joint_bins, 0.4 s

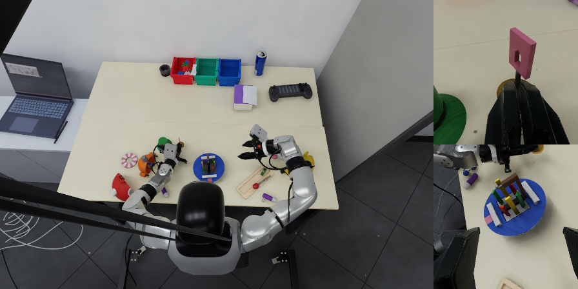R joints -88 -73 83 21 81 26 67, 320 -121 193, 9 86 -51, 88 -31 -36, 64. L joints -40 46 -56 20 -63 -11 13, 417 150 49, 93 -26 -25, -27 -96 -1, 3. Camera -110 -47 1058, 47 3 -88, 2 -100 -2

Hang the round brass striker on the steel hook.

128 128 128 128 128 128 128 195 128 127 128 129 128 128 127 0
